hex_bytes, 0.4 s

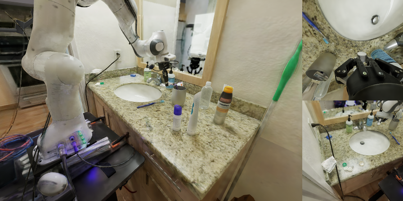R 118 307 888, 21 98 2, 2 -3 100, 22. Camera 383, 1 45 89, 100 -1 0

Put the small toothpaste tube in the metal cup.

7F48007FF80A802808FFF
